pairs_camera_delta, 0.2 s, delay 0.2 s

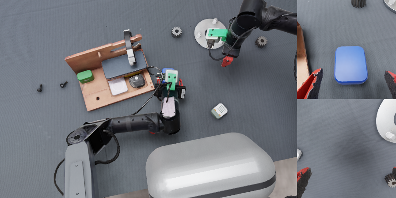R 274 -165 941, 0 25 97, 27 -93 24, 98. L 80 -72 1021, 7 -62 78, 100 8 -2, 72. Camera 1024, 0 -25 -97

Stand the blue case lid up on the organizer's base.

R: rotation rx=+0.0 ry=+0.0 rz=+0.1 grip=+1 | L: position x=+4 y=-1 z=+5 rotation rx=+0.3 ry=+0.2 rz=+0.1 grip=-1
